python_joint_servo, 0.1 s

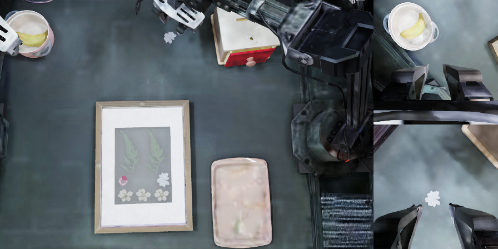R joints -37 33 -18 1 73 95, 293 -56 59, 0 0 -100, -66 -75 0, 39. L joints 49 -18 32 0 75 -7, 187 303 167, 1 -1 -100, -57 -82 0, 24. Camera -79 -55 810, 14 -4 -99, -1 -100 4
right.servo_j([-0.637, 0.580, -0.306, 0.010, 1.280, 1.659])
right.gripper.move(0.039)
left.servo_j([0.856, -0.307, 0.557, 0.000, 1.307, -0.122])
left.gripper.move(0.024)

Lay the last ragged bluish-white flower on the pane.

right.servo_j([-0.626, 0.598, -0.311, 0.011, 1.270, 1.666])
